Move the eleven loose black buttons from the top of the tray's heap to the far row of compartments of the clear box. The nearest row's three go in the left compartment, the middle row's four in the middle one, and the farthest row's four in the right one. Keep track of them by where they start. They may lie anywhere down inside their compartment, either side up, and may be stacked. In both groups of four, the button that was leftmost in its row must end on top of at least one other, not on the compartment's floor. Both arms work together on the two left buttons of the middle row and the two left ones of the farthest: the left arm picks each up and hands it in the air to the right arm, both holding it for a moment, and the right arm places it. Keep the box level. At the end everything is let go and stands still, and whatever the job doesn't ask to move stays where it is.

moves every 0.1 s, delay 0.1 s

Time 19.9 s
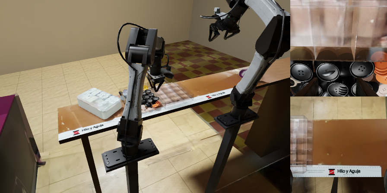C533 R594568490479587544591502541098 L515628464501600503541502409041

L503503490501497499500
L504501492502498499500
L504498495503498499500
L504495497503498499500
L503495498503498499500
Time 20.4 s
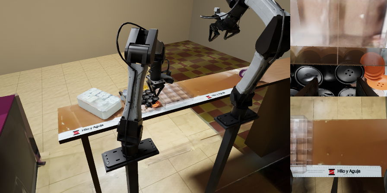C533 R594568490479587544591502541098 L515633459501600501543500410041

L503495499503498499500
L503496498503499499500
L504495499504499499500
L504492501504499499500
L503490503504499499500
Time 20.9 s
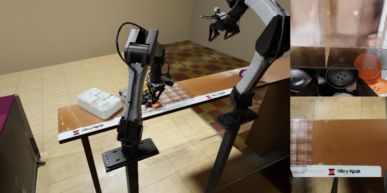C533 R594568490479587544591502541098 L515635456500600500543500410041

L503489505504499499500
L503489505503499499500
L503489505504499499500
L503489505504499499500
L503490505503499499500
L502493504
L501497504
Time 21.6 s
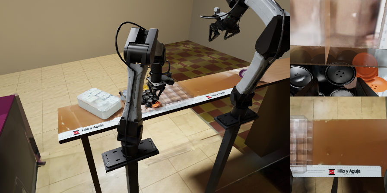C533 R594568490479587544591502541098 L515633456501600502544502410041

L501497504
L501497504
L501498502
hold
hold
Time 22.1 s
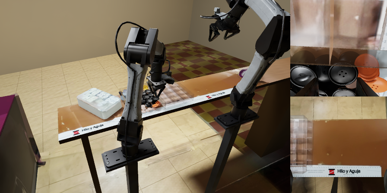C533 R594568490479587544591502541098 L516633457501600504544503410041

hold
L502504498
L504507497498500501500
L504508496
L501511497497500501500
L499514497496499501500
L498517496495499501500
L498519495494499502500
L497522495493500502500
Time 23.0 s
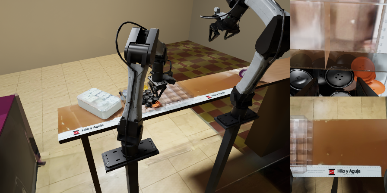C533 R594568490479587544591502541098 L517633457501600503544502410041

L497520495494500502500
L498516496495500502500
L498513497496500501500
L498513497496500501500
L498513497496500501500
L498513497496500501500
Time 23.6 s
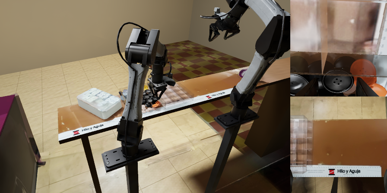C533 R594568490479587544591502541098 L517635456501600501544500410041

L498511497497500501500
L498506498
L499504498
L499504498
L499504498
L499504498
L499504498
L499504498
L499503498
L500503498
L500503498
L499503498
L499503498499500500486
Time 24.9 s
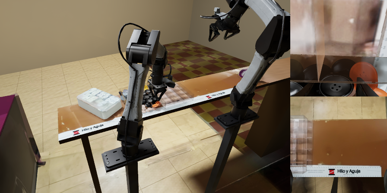C533 R594568490479587544591502541098 L517637456500600499544499410041

L499503498499500500486
L501503497498500500492
L501503497498500500493
L500503497498500500493
L499495498501500499490
L498487499503500498490
L499470502508500496490
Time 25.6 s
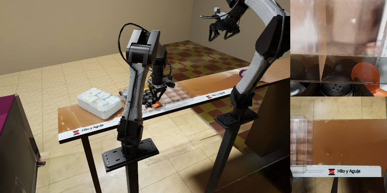C533 R594568490479587544591502541098 L517637456499600500544500410035

L501453505513500495490
L496441520513501495490
L491432535512502496490
L486443548511502496490
L484460554510502497490
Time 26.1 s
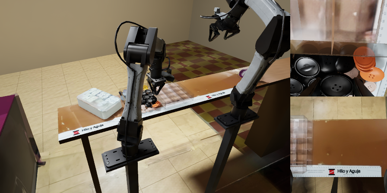C533 R594568490479587544591502541098 L514623463502600507544505410035

L484479544506503499490
L487484542504503499490
L490480545505503499490
L493477543507503498490
L503482541507503498490
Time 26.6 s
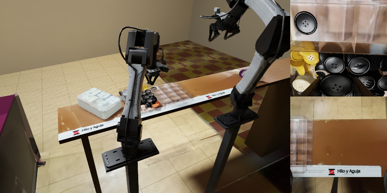C533 R594568490479587544591502541098 L509623479502600506542505409035

L511485536506502499490
L514487532506502499490
L512492523506501499490
L512493518506501499490
L511492514506501499490
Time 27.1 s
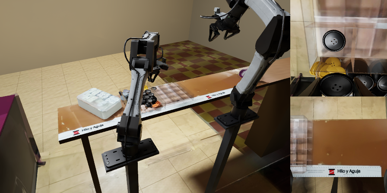C533 R594568490479587544591502541098 L511627489502600506541504409035

L510492512506501499490
L508490510505501499490
L507488511506501499490
L507488511506500499490
L508488511506500499490
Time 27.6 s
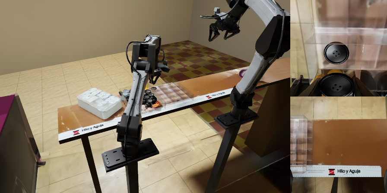C533 R594568490479587544591502541098 L512631490502600505540504408035

L508487512506500499490
L508486512506500499490
L506483509506500499490
L505481507506500499490
L504480505505500499490
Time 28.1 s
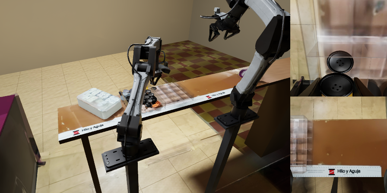C533 R594568490479587544591502541098 L514633493502600506539504408035

L504480504505500499490
L504480505505500499490
L504480504505500499490
L504480505505500499490
L502483504504499499490
L501484504504499499490
L500489502
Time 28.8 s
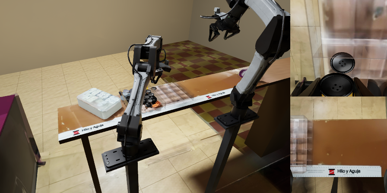C533 R594568490479587544591502541098 L515631494503600509539507408035

L499491501
L499491500
L499492500
L499495499
hold
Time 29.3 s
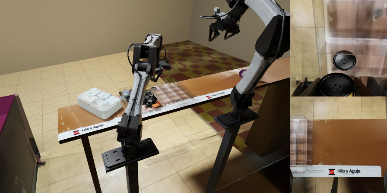C533 R594568490479587544591502541098 L515628494503599511540509409035

L499504499
L499504499
L499504499
L499504499
L499504499
L499504499
L500503499
L500502499
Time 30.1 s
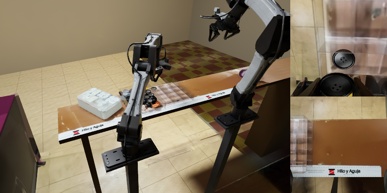C533 R594568490479587544591502541098 L515628494503599510540508409035

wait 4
L501506500499500501490
L501511499498500501490
L501515499497500501490
L501517498496499501490
L501520498495500501490
L501522498495500501490
L502524499495500501490
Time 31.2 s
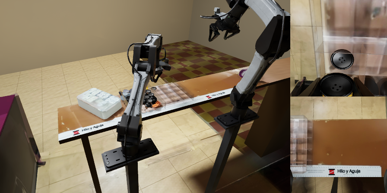C533 R594568490479587544591502541098 L515630493502600508540507409035

L501524498495500501490
L501523499496500501490
L502520499496500501490
L501519497496500501490
L501518498496500501490
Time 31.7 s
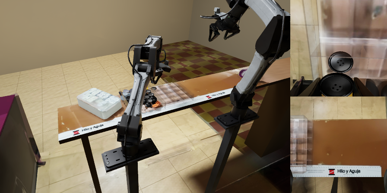C533 R594568490479587544591502541098 L515632493502600507541505409035

L501517497496501501490
L501516498497501501490
L501516498497501501490
L501515498497501501490
L501512498
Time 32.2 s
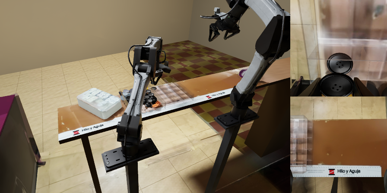C533 R594568490479587544591502541098 L514634493502600505541504409035

L501507499
hold
hold
hold
L500499500500500500514
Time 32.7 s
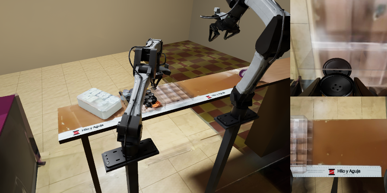C533 R594568490479587544591502541098 L515637492501600503540503409035

L500499500500500500507
hold
hold
hold
hold
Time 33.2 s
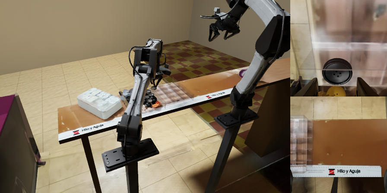C533 R594568490479587544591502541098 L515636492501600504540503408042

hold
L500492501502500500500
L501485503503500499500
L501470504506500499500
L502454508511500498500
L499455495510507498508
L497454481508514499508
L494461469505520501500
L493472465504524501500
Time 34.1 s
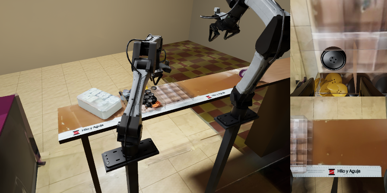C533 R594568490479587544591502541098 L514628487502600508532507405049

L493484462502526502500
L493487461501527502500
L493486462502527502500
L494485463503528501500
L493486463503528501500
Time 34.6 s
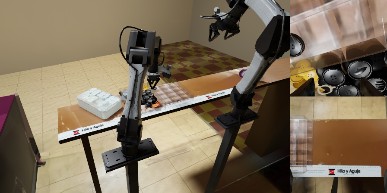C533 R594568490479587544591502541098 L511627470501600504501504400049

L493489463502528501500
L496489476502520501500
L497494480503519500500
L497498481503518500500
L496500478502517500500
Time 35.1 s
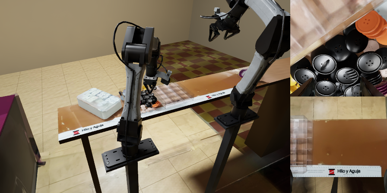C533 R594568490479587544591502541098 L509628459501600502475502403049

L498495486503513500500
L499496491503511500500
L499498493503510500500
L499500493503509500500
L498499493503509500500
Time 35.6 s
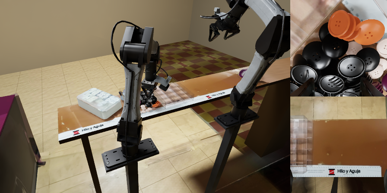C533 R594568490479587544591502541098 L508632454501600501463501407049

L499497494503508499500
L499497495503508499500
L499497495503507499500
L499497496503506499500
L500494497503505499500
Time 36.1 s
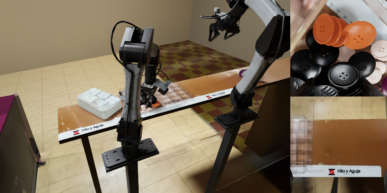C533 R594568490479587544591502541098 L508635452500600500455500411049

L500491499503503499500
L500490500503502499500
L500490500503502499500
L500490500503501499500
L500492500503501499500
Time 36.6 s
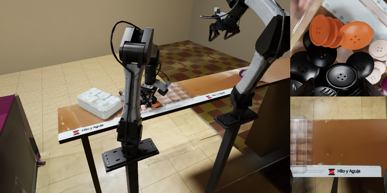C533 R594568490479587544591502541098 L508633452501600502453502412049

L500496499
hold
hold
hold
hold
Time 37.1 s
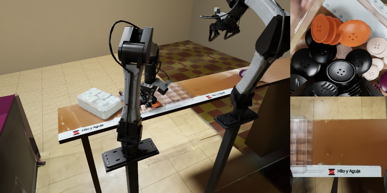C533 R594568490479587544591502541098 L508633451501600503453503412049

L500505499498500500500
L500509498497500500500
L500512498496500501500
L500514497495500501500
L500517497494500501500
L500519496494500501500
L500519496493500501500
L500516497494500501500
L500514497495500501500
L500510498496500501500
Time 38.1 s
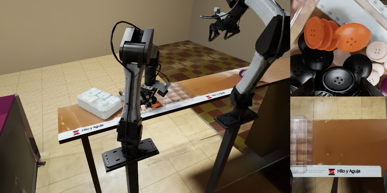C533 R594568490479587544591502541098 L507636451500600499452499412049

L500509498497499501500
L500509499497499500500
L500509498497500500500
L500508499
L501505500
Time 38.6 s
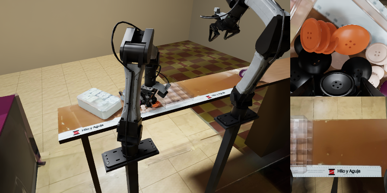C533 R594568490479587544591502541098 L507637450500600498452498412049

L501504500
L501504500
L501504500
L501503500
L500503500
L500503499
L500503499
L500503499
L500503499
L500503499
L500503499499500500478
L500503499499500500478
L498503497498500501488
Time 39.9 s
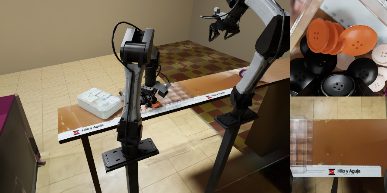C533 R594568490479587544591502541098 L508637452501600499452500412035

L498503496498500501493
L498503496498500501493
L498503496498500501493
R494506502500492499460 L498495498501500501490
R488512504499484498460 L499487500504500500490
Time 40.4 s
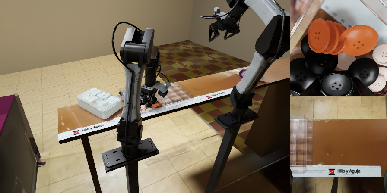C533 R594568490478587544591501542078 L508637452501600499452500412035

R483517505499478498471 L499472503508500499490
R481519506498475498489 L500458505513500498490
R483515503499478499495 L500454506515499497490
R481515503500476499500 L499449513512492497490
R479517503500474499500 L498452518507485498490
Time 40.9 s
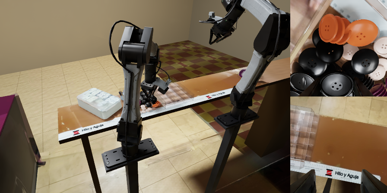C533 R590573492471588537579500562049 L508630453503600506453506412035

R476520504499471498500 L498459534506479497490
R475522504499469498500 L497468545506475497490
R475521504499469499500 L493481546503472497490
R476520504499469499500 L492485545502471497490
R475519503500469499500 L494483546504471497490
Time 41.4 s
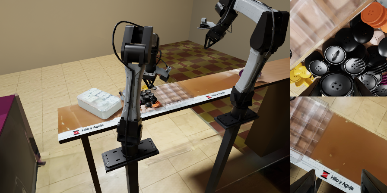C533 R583581494464590523554500584049 L508623468503600506477507403035

R475518503500468499500 L496482546504472497490
R476516503501468500500 L502482545504471497490
R476514504501469500500 L508484544504471497490
R476511505502469501500 L512494539504471497490
R476509504502470501500 L515501533504472497490
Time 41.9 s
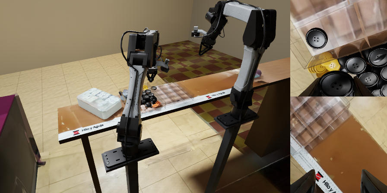C533 R576590496462592506521502598049 L510623485503600506509506401035

R482504503502477502500 L511499521504478498490
R484503502502480502500 L511500515504481498490
R485501503503482502500 L510498512504484498490
R485503502502483502500 L508498511504485499490
R486503501501485502500 L506499509503486499490
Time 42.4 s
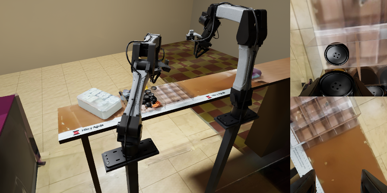C533 R571594498462593498497501600049 L513630491502600506532505405035

R489501501501488502500 L505495508503489499490
R488500501501488502500 L504489508504493499490
R488501501500488502500 L503485506505496499490
R487502501500488502500 L502483504505497500490
R487503502500488502500 L502483502504498500490
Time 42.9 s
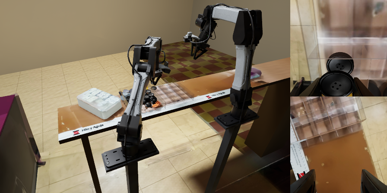C533 R569596498464593493485502599049 L514633493502600506539504408035

R487502501500488502500 L502483502504498500490
R488501501501489502500 L502483502504498500490
R491500500501492502500 L501484502504499500490
R493498500501494502500 L500484502503499500490
R494497500500496502500 L499484502503500500490
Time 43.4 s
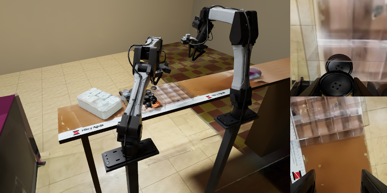C533 R567598499465593490476502597049 L515633493503600506540504408035

R494497500500497502500 L499484503504500500490
R494497500500497502500 L499486504504500500490
R494497499500497502500 L499490501
R494498499
R496499499 L500504500
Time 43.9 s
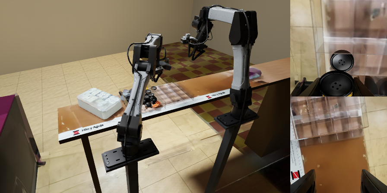C533 R566597499464593489473501596049 L515628493503599510540508409035

R498499500 L500505499
L500505500
L500505499
L500504499
L500504499
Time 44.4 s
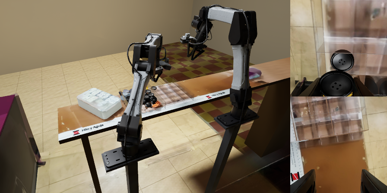C533 R565597499463592488473501596049 L515628493503599510540508409035

L500504499
L500504500
L500504499
L499510498497500500490
L499515497496500501490
L498518496495500501490
L498519497495500501490
L498520497495500501490
L498519498496500501490
L498518498496500501490
L498519497495500501490
